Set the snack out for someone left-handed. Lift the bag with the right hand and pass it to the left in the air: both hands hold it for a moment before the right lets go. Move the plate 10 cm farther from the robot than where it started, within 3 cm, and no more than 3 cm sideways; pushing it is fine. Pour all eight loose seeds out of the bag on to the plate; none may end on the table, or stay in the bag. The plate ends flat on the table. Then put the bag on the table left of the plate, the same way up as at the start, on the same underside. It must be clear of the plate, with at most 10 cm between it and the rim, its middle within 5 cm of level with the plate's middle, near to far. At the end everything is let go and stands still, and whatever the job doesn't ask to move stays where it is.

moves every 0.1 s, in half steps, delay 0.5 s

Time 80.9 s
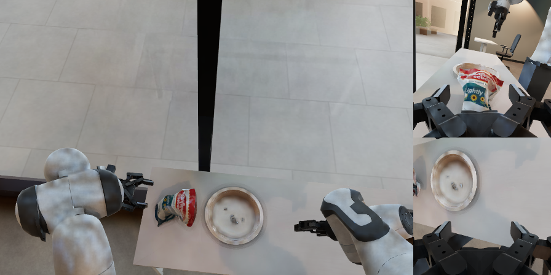C561 R583762312457589513590544494085e573622230 L455782349599509486488480403085e428675308

hold
hold
hold
hold
hold
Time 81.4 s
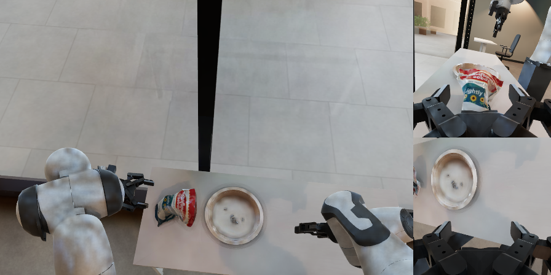C561 R583761311457589514590544495085e572622228 L456782348599509486488480403085e429675308

hold
hold
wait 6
R500500504
hold
hold
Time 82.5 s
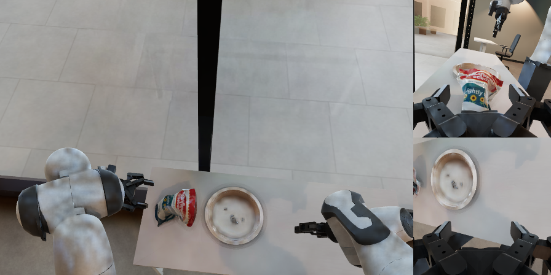C561 R583761311457589513590544495085e572622228 L456782348599509486488480403085e429675308

done
